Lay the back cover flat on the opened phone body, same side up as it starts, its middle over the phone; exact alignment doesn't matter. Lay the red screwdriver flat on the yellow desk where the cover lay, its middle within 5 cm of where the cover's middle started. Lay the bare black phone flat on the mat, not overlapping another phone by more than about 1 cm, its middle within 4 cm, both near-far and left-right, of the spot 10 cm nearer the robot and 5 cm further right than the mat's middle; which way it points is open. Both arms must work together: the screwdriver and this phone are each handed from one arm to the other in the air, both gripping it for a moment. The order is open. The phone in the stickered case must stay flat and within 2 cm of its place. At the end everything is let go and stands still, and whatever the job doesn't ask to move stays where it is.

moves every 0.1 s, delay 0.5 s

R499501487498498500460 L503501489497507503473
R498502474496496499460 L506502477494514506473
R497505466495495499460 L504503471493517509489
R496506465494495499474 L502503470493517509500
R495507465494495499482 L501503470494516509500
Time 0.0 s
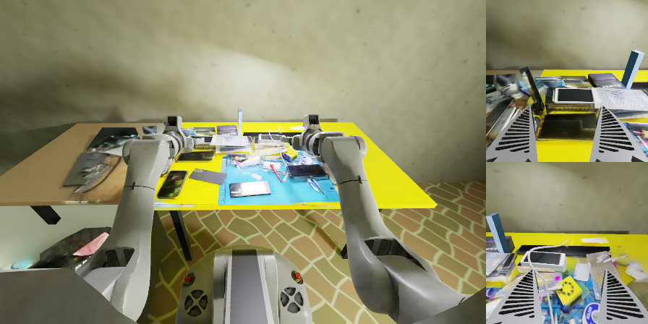C537 R554608440498545589600499503119e549585283 L436609434496546589600500504119e430585277 E500539

R495506465495495499500 L501502470494516509500
R495506465495495499500 L503503470493517509500
R496506464494495499500 L501502471493517509500
R497506464494495499500 L500499473494517509500
R498506465494495499500 L501499473494517509500
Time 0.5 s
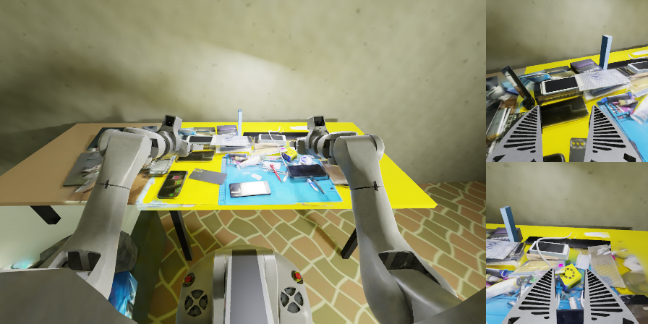C537 R554608424492552585599498511048e554589277 L442609420517557581596511473092e413578275 E500539

R499506465495495499500 L501498474494516509500
R502506465494496498500 L502497474495516509500
R506505464493496497500e571486493 L502496475495517509500
R506504460492495497500e565483492 L503497474494518509500
R507503456492495496500e558483488 L501495476495517508500
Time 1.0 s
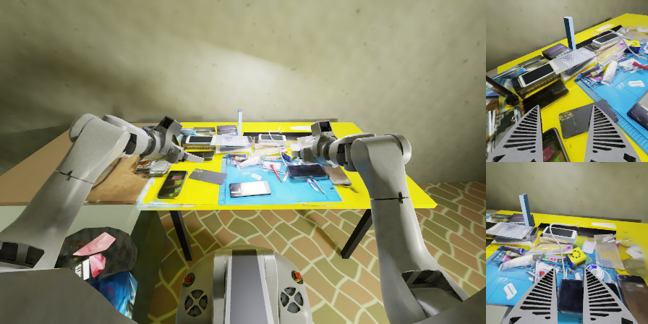C537 R551609408484558580598498521048e565590271 L447612404531570564581516443092e396565275 E500539

R506502456493495496500e548483485 L501495476495516508500
R505503460494495497500e538485484 L502497475494517508500
R504504465495496497500 L502495477495517508500
R502504467496496498500 L501494479496516508500
R500504466495495498500e525487484 L502495478495517508500e497464514
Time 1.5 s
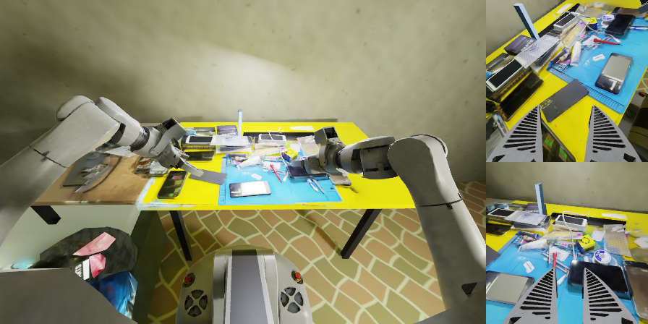C537 R550610394479565573596499528048e583588267 L451612391538580547559518421092e387550277 E500539

R498506464494495498500e527484485 L504495477495517508500e499464516
R501503467495496498500 L500488482497516508500
R501503480497497499500 L500490492499510505500
R501504481497497499500e520484488 L503494491498509504500
R500503479497497499500e525479486 L504499485497511505500e504480512
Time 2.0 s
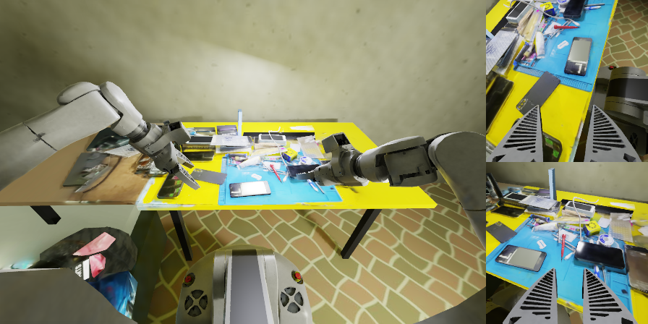C537 R550611375475571565593499536048e598582261 L456615374538590522530511405092e384537282 E500539

R499503478497497499500 L505497486497511504500e504478512
R499503486498498499500 L501490500500505502500
R498502488498498500500e517482492 L501493498500504502500
R499502488e521477491 L502499492498506503500
R499503487498498499500 L503499492498506503500e503484508
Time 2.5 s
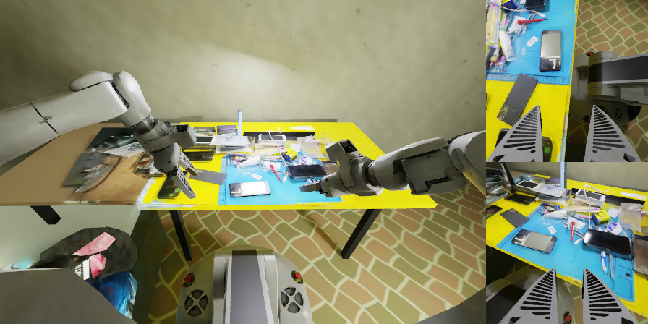C537 R551611364473575560591499541048e608575256 L457615364532594507507505400092e385527288 E500539

R498504488497498499500 L503494497500505501500
R499501491e513482496 L502494501501504501500
R501500493e515478493 L501498496499503502500
R499502491498499500500 L502499495499504502500e503485506
R498503490 L502497496499504501500
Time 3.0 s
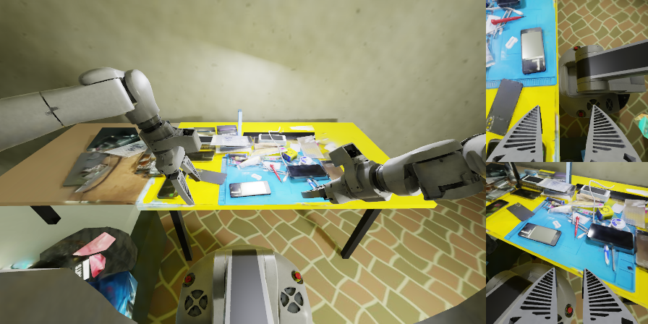C537 R550612358472577557590500544048e616567252 L458615360528596500497501400092e386521291 E500539

R499501494 L501494502
R499502496e507489497 L500497502
R499502497e507489498 Le501493501
R499502498 Le501493501
L500496504
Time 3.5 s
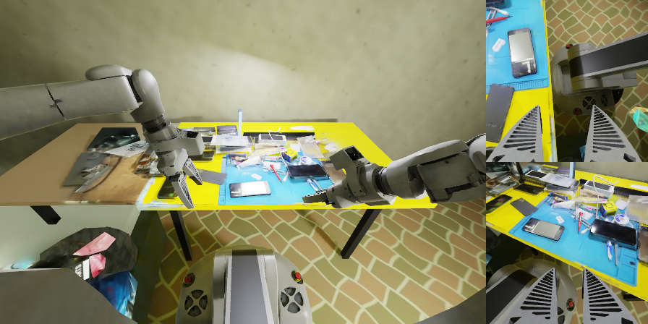C537 R550612355472578556589500545048e621561250 L459614358526597497491500400092e387516294 E500539

L499498502
L499501499
L499501500
hold
hold
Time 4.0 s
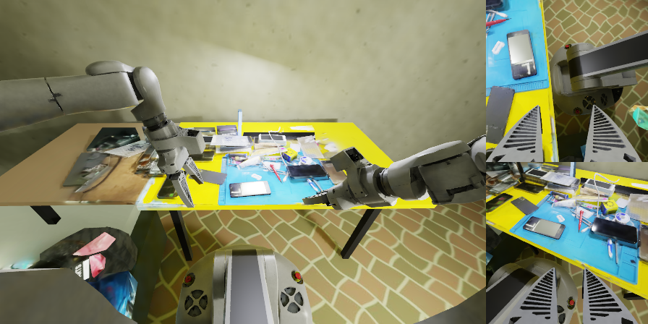C537 R550612354472579555589500545048e622558249 L459613358526597498490500401092e388514294 E500539

hold
hold
hold
B505501501
B510502501
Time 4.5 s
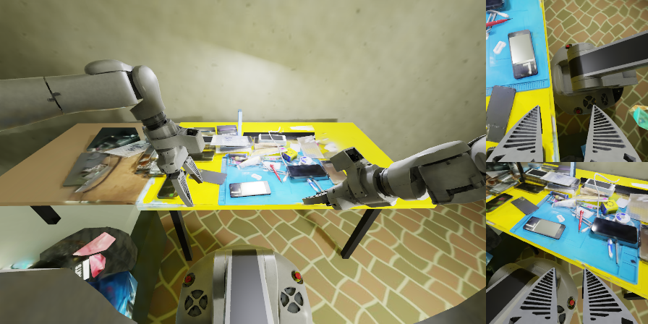C537 R550612354472579555589500545048e622558250 L459613358525597497490500401092e388513295 E500539

B514503500
B518504500
B520504500
B521505500
B521505500
B522506500
B522506500
B522506500
B521506500
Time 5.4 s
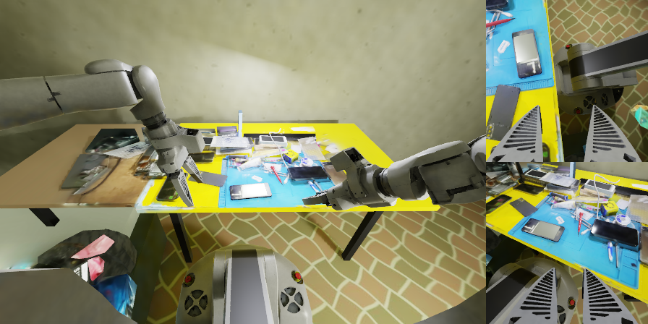C538 R555618356472579555590500545048e626564251 L464619361526597497489500401092e392519298 E500539

B521505500
B521505500
B521505500
B521505500
B522506500
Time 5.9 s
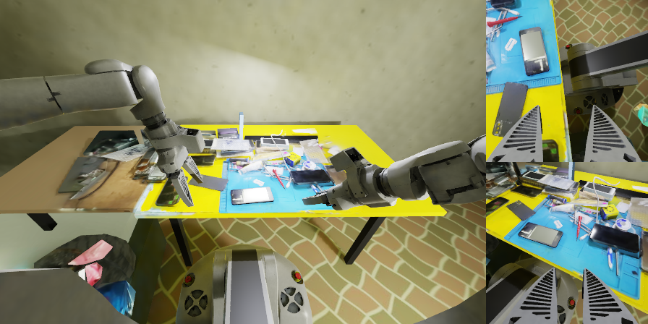C536 R554614355472579555589500545048e625559250 L463614360526597497489500401092e391515297 E500539

B522506500
B522506500
B521506500
B521506500
B521505500
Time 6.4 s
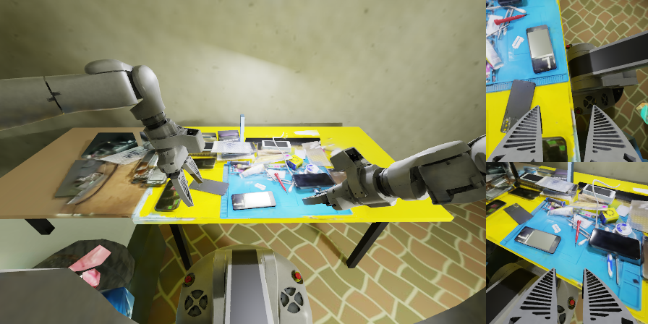C538 R555614358472579555589500545048e627560253 L464615362526597497490500401092e393515298 E500539

B521505500
B521505500
B521506500
B521506500
B522506500
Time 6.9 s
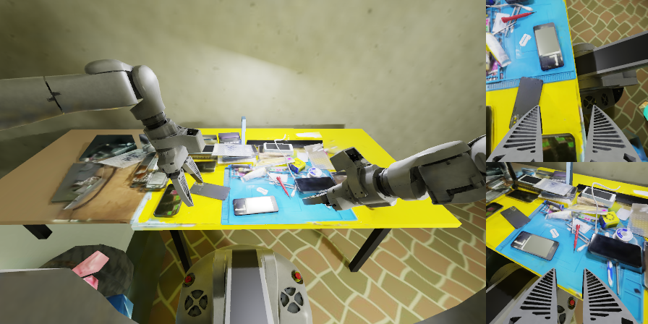C538 R558617359472579555590500545048e629562253 L467617364526597497489500401092e395518301 E500539

B522506500
B522505500
B522505500
B521505500
B521506500
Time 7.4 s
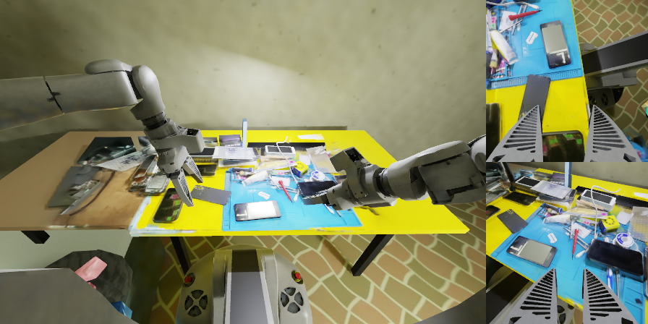C537 R555614356472579555590500544048e626560250 L464614361525597497488500401092e392515299 E500539

B521506500
B521506500
B521506500
B521506500
B522505500
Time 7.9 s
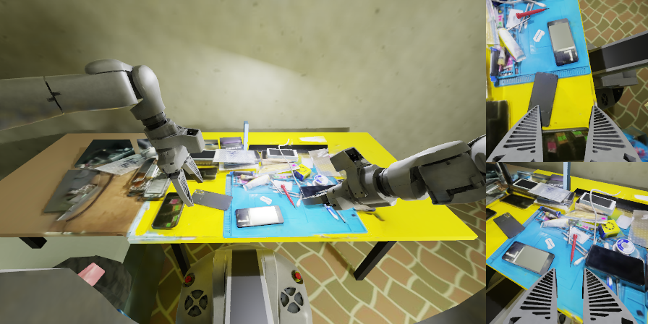C537 R554616359473579555590500544048e624562253 L462616364525597497488500401092e390517302 E500539

B522505500
B522505500
B522505500
B521506500
B521506500
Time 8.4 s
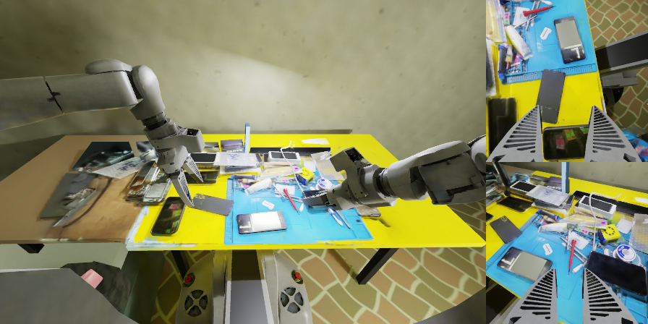C537 R554615360471579555589500546048e626561255 L462616363526597497490500400092e392516300 E500539

B521506500
B521506500
B521506500
B521506500
B517504500
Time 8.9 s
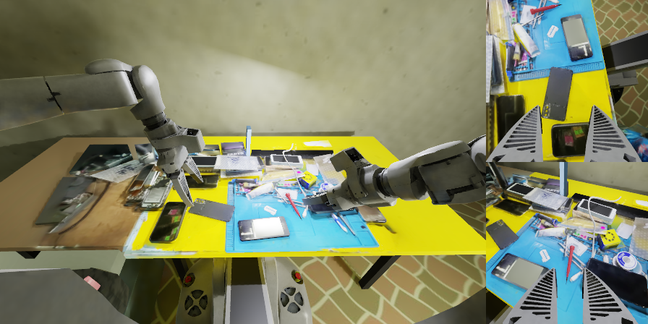C537 R555614356472579555589500545048e626560251 L464615361526597497489500401092e392515298 E500539

B512503500
B507503500
hold
hold
hold
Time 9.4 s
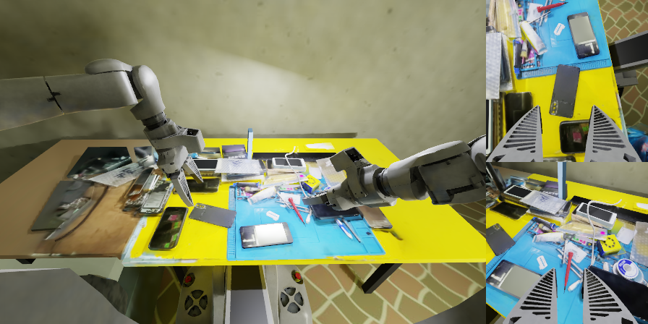C538 R554615355472579555590500544048e625561249 L463616361525597497489500401092e391517297 E500539

hold
R498511500501503500476 L509512498501503505500
R495523501503507501476 L517524495502507510500
R495522500503507501489 L520520494502507509500
R495522499503507502500 L521520495503507509500e528493526
R496524501503507501500 L520523496503507510500e534490528
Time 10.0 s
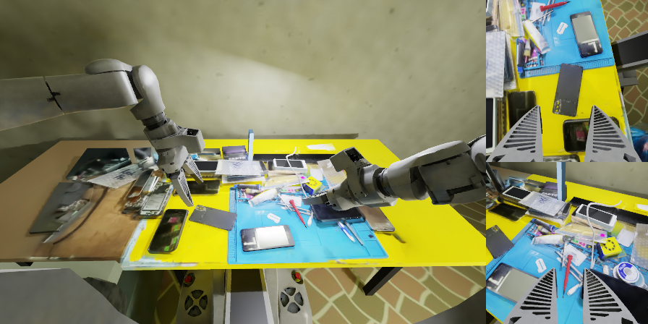C537 R555617355472578555590500544042e626564248 L464618359524597497489500401092e395518298 E500539

R495523498501506501500 L521514501503507509500
R498516501501504501500 L515513503503504506500
R500513502 L508516501501502503500
R500513500 L504516499500502502500e513495508
R501512500 L503514499e513491508
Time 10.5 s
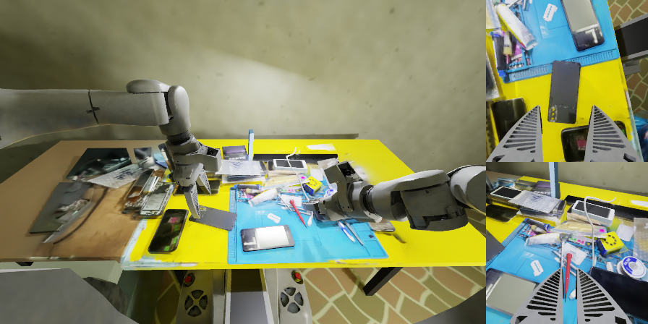C537 R553628355478575562594500534023e622569242 L472631356507600498478500402092e404518307 E500539

R501509500 L505505505502501501500
R501508500 L504505504
R501507500 L502507500501501501500
R501507500 L501508499e509494505
R501507500500501500500 L502508499e510493505
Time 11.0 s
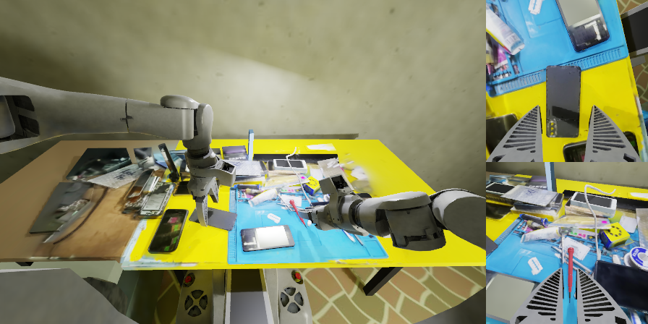C537 R552633355478574563595500532023e620572239 L475638356502600499474499403092e412517313 E500539

R501507499 L503502504501501501500
R501506499 L502502502
R500504499 L502502500
R501503500
R501502500
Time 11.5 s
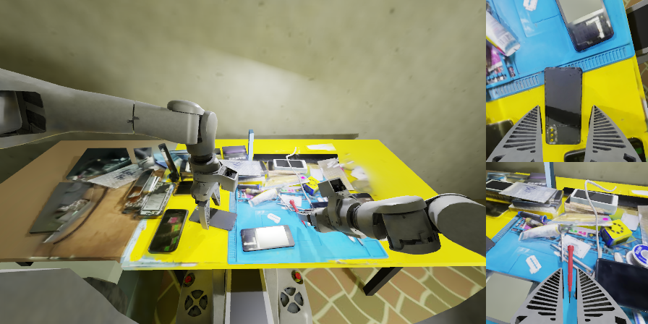C537 R552636355478574563595501532023e619573238 L475641356501600500474500404092e415516315 E500539

hold
hold
hold
hold
hold
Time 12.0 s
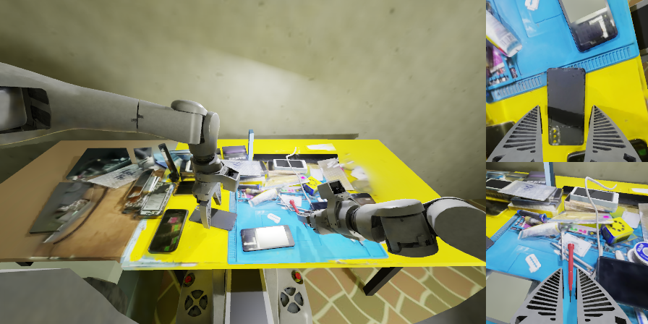C537 R552637355479574563595501531023e619573237 L476642357500600500473500404092e417515316 E500539

hold
R501502501501501500500 L500501500
R502505502 L500503500
R501507500500502500500 L500504500
R500505499 L501504500
R500502501 L501503500e505496502
R501500502 L500502500e505495502
R500501501 L501499503
R499501501 L501500502
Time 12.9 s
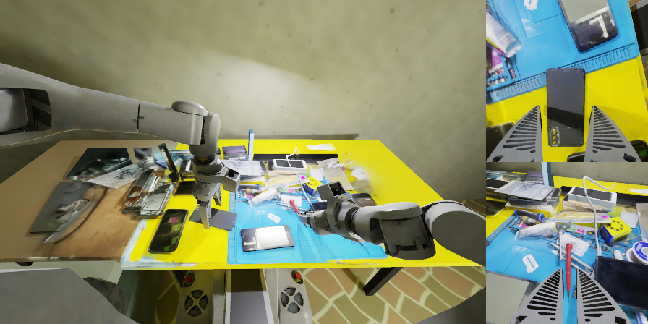C537 R553639355480574564596500529023e618574236 L476643356500600500473500404092e417515316 E500539

R499502500 L501501501
R499502501 L501502500
R499502501 L501502499
R499501501 L500503499
R499501501 L500503499
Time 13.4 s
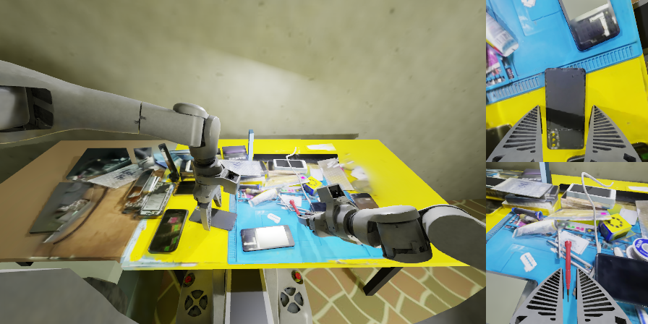C537 R553640355481574564596500529023e618574236 L476644356500600500473500404092e418515316 E500539

R500500500 L500500500
hold
L500499500
hold
hold
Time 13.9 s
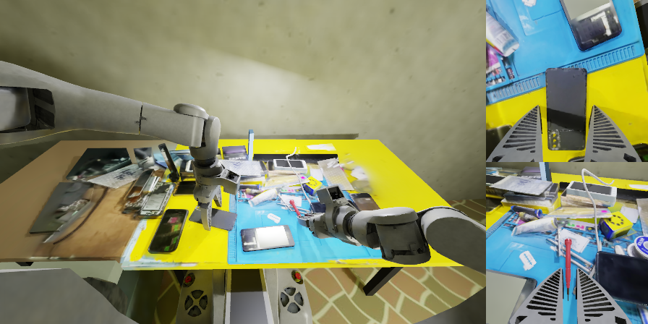C537 R553641355481574564596500529023e618574235 L476644357500600500473500404092e418515317 E500539

hold
L500498500
R500499500500500500495 L500498500500500500495
R500499500500500500495 L500499500500500500495
R499500500500500500490 L500500499500500500490
R499500500500500500491 L500500499500500500490
R500500500500500500493 L500499499500500500490
R500500500500500500495 L500500500500500500490
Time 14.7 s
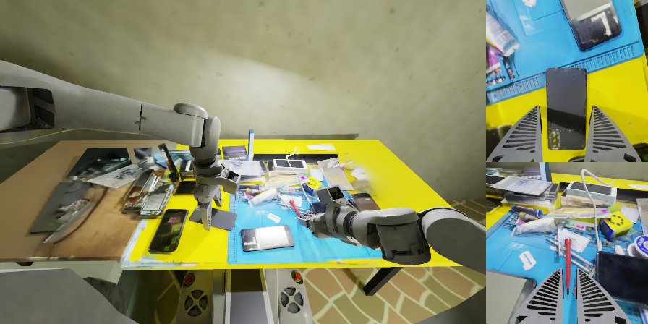C537 R553641355481574565596500529020e618574235 L476644357500600500473500404089e418515317 E500539

R500500500500500500495 L500500500500500500490
R500500500500500500495 L499500500500500500490
R500500500500500500505 L499500500500500500495
L500500500500500500495
L500500500500500500495
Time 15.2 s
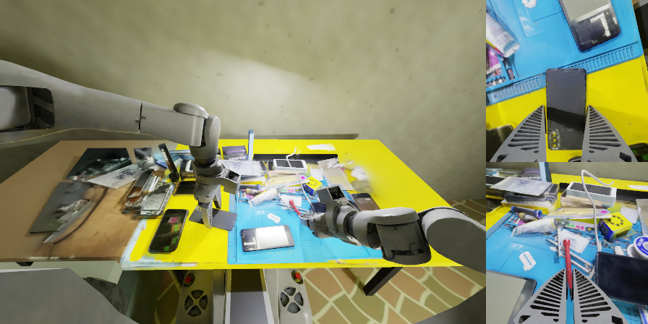C537 R553641355480574565596500529009e618574235 L476644357500600500472500404070e418514317 E500539

L500500500500500500505
hold
hold
R500482500500497499500 L501485500
R500464500499494499500 L501469500
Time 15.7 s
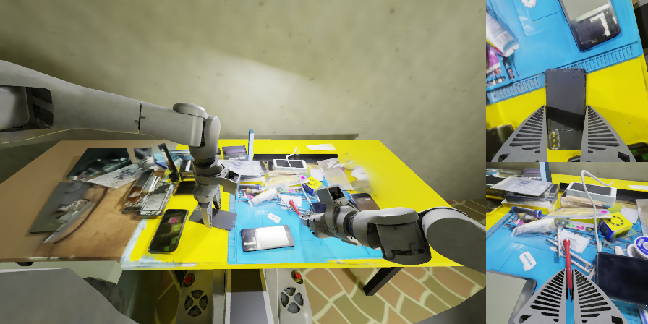C537 R553641355480574565596500529009e619573236 L476644356500600500473500404070e418513316 E500539

R501470499499488499500 L513468497501497500500
R502482499499484498500 L524476492501494500500
R504494496497482498500 L532490486500493500500
R505496497497483498500 L534499484500492500500
R505500497498490498500e505491505 L522503486499495500500
R504500498499490498500e504493505 L522503485499495500500e519505507
R503496500499486499500 L529502485500493500500e525508508
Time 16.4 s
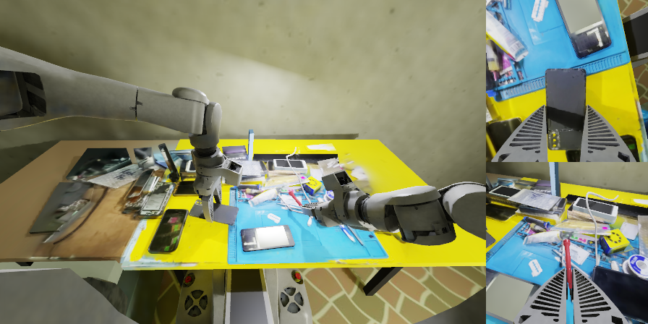C537 R552628356469574560589500546009e624567240 L482633354500600501478501402070e420510317 E500539

R505497502499490499500 L522501491500495500500
R504498500499490499500 L522503488499495500500
R503495501499486499500e504492511 L529502486500493500500
R503497502499490499500e500500509 L523500493501496501500
R503494505500490499500 L524497498502495501500e533480502
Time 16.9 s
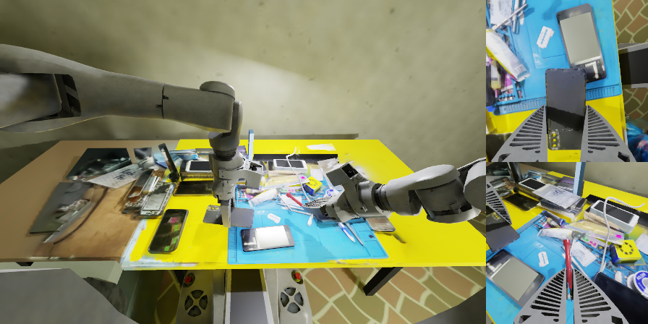C537 R553626355459576551577499564009e628560243 L494632349500600501489501401070e428512320 E500539

R503493503500486499500 L530498492501492500500
R503495504500490499500e501498511 L525497498502495499500
R503496504500490499500e499503511 L523498496502496500500e524492499
R502492505500489500500 L523499492501495500500e526493498
R504490508501490499500 L526498496501495499500
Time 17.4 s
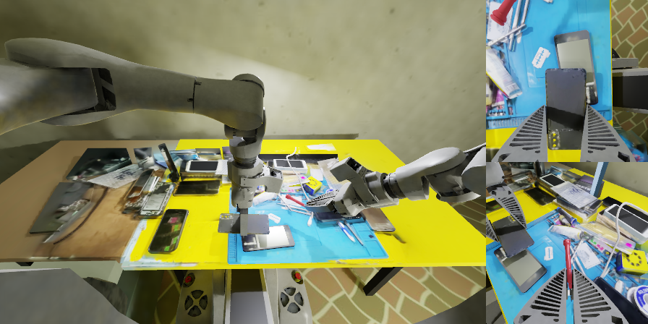C537 R554624354450578539561500579009e630555248 L506634341499600498500498400070e442509323 E500539

R504493507501495499500e498506508 L515499499501497499500
R503494506501495499500e495512507 L510506498
R500494504500494501500 L507511496500498500500e516492497
R501492506501494500500 L508511495e519488496
R503493506501495499500e496508508 L512504505
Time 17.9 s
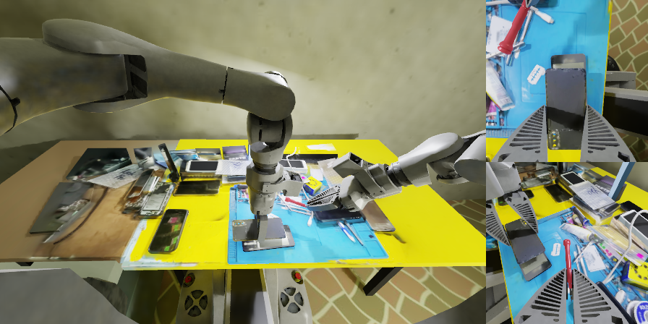C537 R555623354445579528545500589009e631553253 L517633338500600500509500400070e454506323 E500539

R502495504501495499500e493515507 L510504503501499499500
R500495505501497501500 L506505500e513492496
R500496505500498501500 L505506498e514488495
R501495503500492500500 L508502503
R503492504500487499500e497502521 L506503503
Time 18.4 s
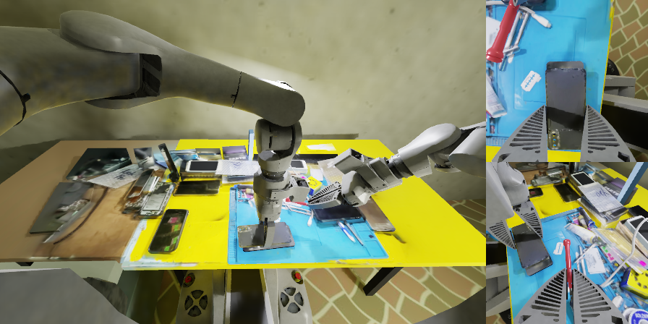C537 R556622354444580522536500593009e630554256 L519637337499600500511500401070e459504322 E500539

R505489509502489499500e496504519 L503504501
R500488511502496501500 L503503501e509492496
R500494506 L503502501e509491496
R500498503 L506497504
L504498502
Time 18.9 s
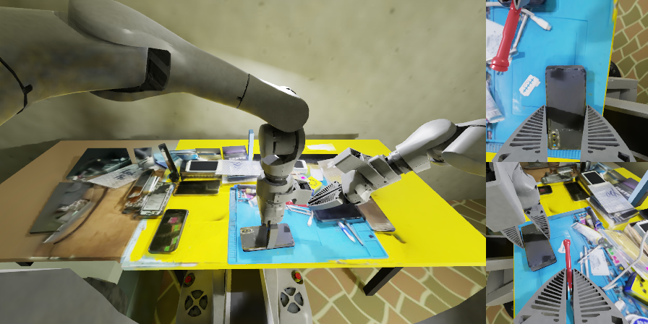C537 R556622353442580512523502597009e628556260 L520640336499600500512500401070e464501321 E500539

L503500501
hold
hold
hold
hold
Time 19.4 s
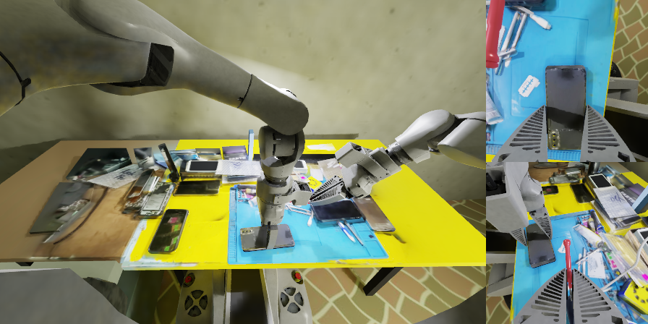C537 R556620355441580512521500598009e628557263 L521640337499600500511500401070e465500320 E500539

hold
hold
L500500500500499500516
L500499500500499500516
L500500501500500500511
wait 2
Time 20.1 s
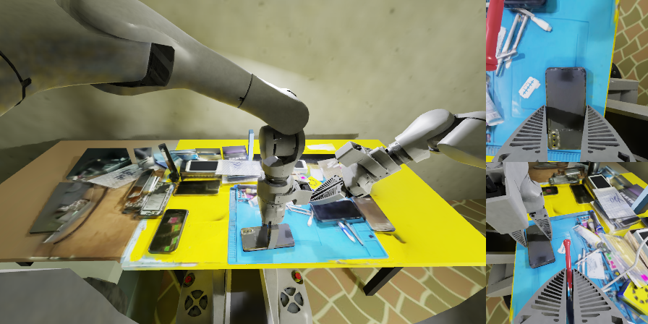C537 R556620355441580512521500598009e627557264 L521640337500600500512500401072e465500320 E500539

hold
hold
L496485503500502497500
L493471506499503494500
L493467509500503494500
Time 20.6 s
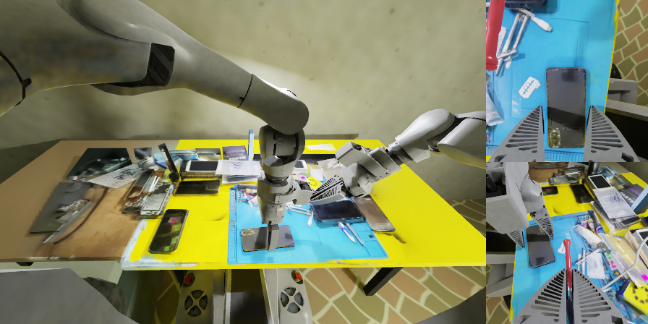C537 R556620355441580512521500598009e627557264 L521640337500600500512500401084e464498320 E500539

R485501499 L489475512500504492495e463477497
R470502497 L487481514499507488495e452482497
R466499499 L486484514499506488490
R466498500 L486484512499505488490
R464499500 L485484512499506488490
R466498500 L486484512498506489490
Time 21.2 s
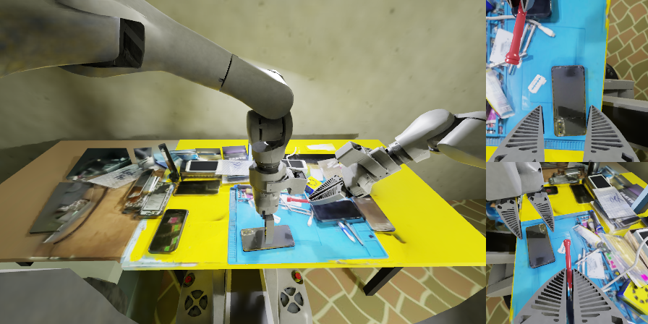C537 R555621355441580512521501598009e627558264 L518631339508600499506499400083e453493319 E500539

R466497501 L487483512498506488490
R464498501 L487483513499506487490
R466497500 L487485512499505488490
R466497501 L487485512499506488490
R466498500 L486485514499506488490
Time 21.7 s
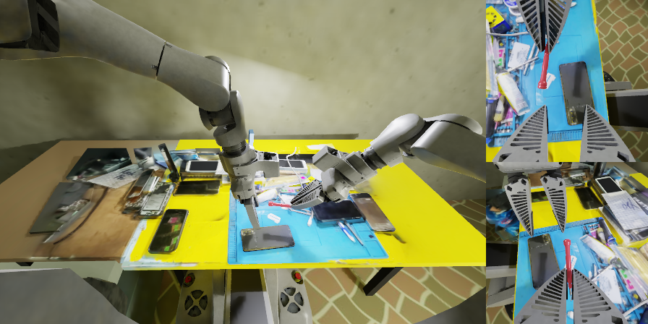C537 R537622352441580511521502598009e622564269 L510623346529596495493497400060e430489315 E500539

R467497500 L487486513499505489494
R479497502 L492492508499503494500
R491497502 L500505502
R498498502e502496503 L506513498e500512504
Re503495502 L508514497e501513505
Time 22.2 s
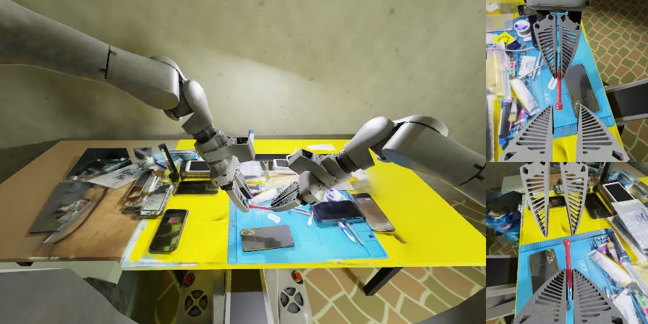C537 R522623350441580511521501598009e616569274 L504617351546588490482499402042e417491311 E500539

R500498501 L503511497
R499498500 L502509498
R498498499 L503507500
R498499499 L503507500
L503507500
